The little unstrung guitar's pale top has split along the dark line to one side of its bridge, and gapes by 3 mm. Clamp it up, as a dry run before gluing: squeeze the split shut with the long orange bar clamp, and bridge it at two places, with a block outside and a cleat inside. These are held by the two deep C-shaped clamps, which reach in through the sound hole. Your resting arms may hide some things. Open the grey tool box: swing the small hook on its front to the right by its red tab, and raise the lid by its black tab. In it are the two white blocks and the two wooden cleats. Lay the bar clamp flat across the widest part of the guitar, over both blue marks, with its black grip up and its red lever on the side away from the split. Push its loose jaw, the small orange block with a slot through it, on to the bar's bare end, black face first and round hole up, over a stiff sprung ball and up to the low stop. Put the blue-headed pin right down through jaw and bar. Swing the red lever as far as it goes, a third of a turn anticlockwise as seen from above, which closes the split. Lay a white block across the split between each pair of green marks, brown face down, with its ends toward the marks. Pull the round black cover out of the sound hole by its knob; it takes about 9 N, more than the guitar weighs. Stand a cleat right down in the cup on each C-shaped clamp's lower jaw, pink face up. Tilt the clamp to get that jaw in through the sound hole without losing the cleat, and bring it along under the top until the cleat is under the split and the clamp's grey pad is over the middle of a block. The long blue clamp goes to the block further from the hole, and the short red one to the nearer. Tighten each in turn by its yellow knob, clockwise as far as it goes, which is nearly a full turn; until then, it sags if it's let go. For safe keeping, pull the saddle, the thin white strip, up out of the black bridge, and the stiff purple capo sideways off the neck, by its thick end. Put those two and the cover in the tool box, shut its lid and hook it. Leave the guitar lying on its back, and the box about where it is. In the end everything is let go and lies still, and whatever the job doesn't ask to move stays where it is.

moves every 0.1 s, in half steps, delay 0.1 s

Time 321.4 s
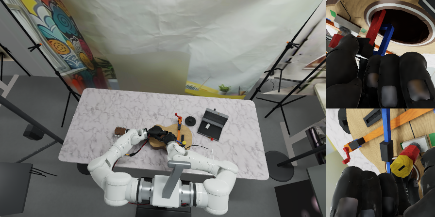C560 R516817360500600500526500403046e597777299 L505824369564554446564502577015e409775303

R498498500502446500500
R506498502500440500500
R502496504500440500500
R504496504502440500500
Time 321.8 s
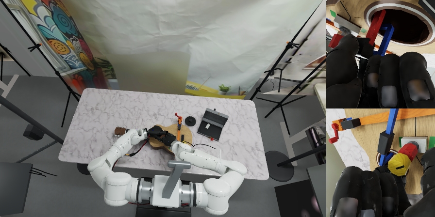C560 R515817360499600500560500420046e606770298 L505824369564554446564502577015e409775303

R506498506502440500500
R508502505502442498500
R506502506500442498500
R506504506500440498500
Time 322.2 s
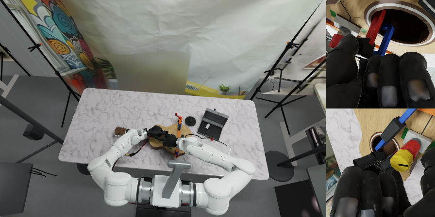C560 R515817360499600501589501455046e613761299 L505824369564554446564502577015e409775303

R509502507500442498500
R511504507500442498500
R507502508500442500500
R506504506500442498500
